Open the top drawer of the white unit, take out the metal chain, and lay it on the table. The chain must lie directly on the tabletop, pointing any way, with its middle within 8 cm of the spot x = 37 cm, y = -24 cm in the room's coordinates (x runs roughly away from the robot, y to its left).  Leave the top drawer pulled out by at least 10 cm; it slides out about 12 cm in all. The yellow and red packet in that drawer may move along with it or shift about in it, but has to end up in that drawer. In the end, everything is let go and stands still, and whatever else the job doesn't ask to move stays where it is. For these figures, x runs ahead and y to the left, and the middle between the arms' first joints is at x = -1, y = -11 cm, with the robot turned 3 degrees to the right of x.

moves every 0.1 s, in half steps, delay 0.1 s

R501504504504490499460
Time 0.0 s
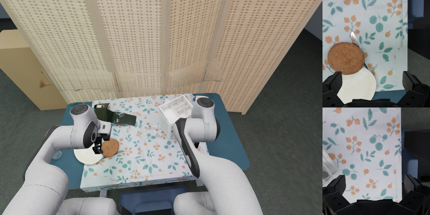C551 R539710359498600500502500400085e542629240 L415714355501600500502500400085e416628237

R501506508508480499460
R502514514512466498460
R504522517517456496460
R505534523523444495460
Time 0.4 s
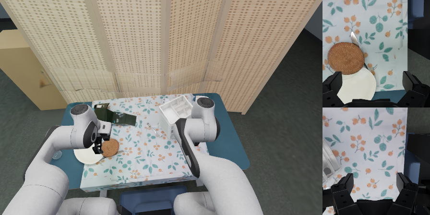C551 R539710362498600504512504401058e543629240 L415714355501600500502500400085e416628237

R507542527527434493460
R508552533533418490464
R509558539540408489474
R510570548544396485483
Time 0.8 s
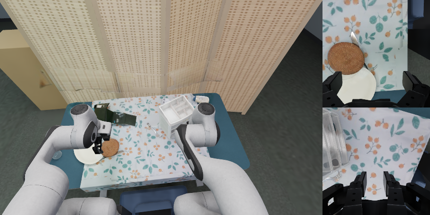C551 R541715368498598518544517412021e547629240 L415714355501600500502500400085e416628237

R511578554548390484492
R510590562551384478500
R512600568552382474500
R511608572548386470500
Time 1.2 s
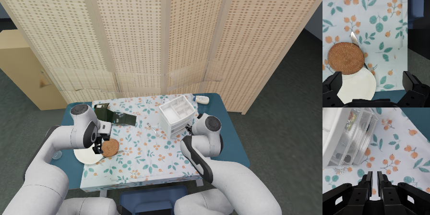C551 R544725379488589543588530462009e559628247 L415714355501600500502500400085e416628237

R511612574546392467500
R513606574541402465500
R513598572539410464500e608522673
R515584570534420466500e600536649
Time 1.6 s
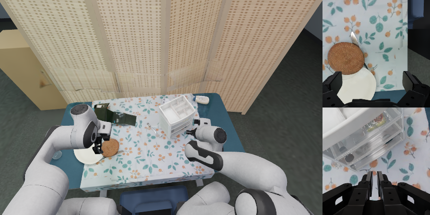C551 R545739388475581553597522513009e573628266 L415714355501600500502500400085e416628237

R516574568532426468500e595546629
R515564560528436471500e584550605
R512556552523444477500e572550584
R504534535516462486500
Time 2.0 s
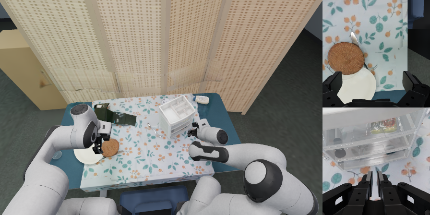C551 R547748395470578555591506541009e584632280 L415714355501600500502500400085e416628237

R497514522509478493500
R492502513506488499500
R493500507504492500500
R494502503502494500500
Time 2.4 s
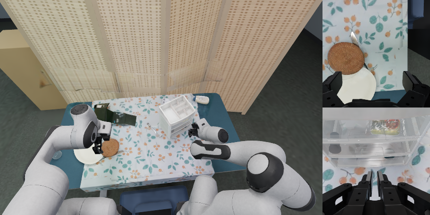C551 R548751399468577555586500551009e588636285 L415714355501600500502500400085e416628237

R496502503
R496502501
hold
hold
